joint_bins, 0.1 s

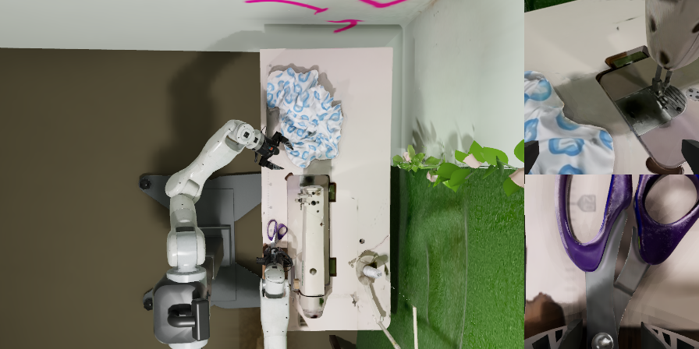R joints -5 -76 -30 -99 80 38 -2, 304 104 12, 1 37 -93, 100 -4 0, 31. L joints 102 -51 -139 -85 1 22 -83, 353 500 140, 70 -41 -59, -50 -86 0, 80. Camera 262 484 1988, 0 -3 -100, 100 -2 0

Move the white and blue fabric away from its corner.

131 130 131 123 133 132 126 125 128 128 128 128 128 128 128 255
